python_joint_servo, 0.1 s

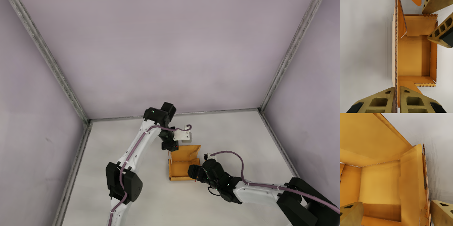R joints 39 94 38 15 8 47, 330 -68 63, 66 36 -65, -2 -87 -50, 64. L joints -28 135 142 -87 19 62, 398 28 173, -2 -37 -93, -100 3 1, 1. Camera -41 63 884, 68 -2 -73, -7 -100 -3
right.servo_j([0.679, 1.643, 0.669, 0.259, 0.132, 0.819])
right.gripper.move(0.064)
left.servo_j([-0.492, 2.356, 2.481, -1.523, 0.332, 1.079])
left.gripper.move(0.001)

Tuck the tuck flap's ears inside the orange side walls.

right.servo_j([0.700, 1.684, 0.678, 0.228, 0.167, 0.826])
left.gripper.move(0.000)
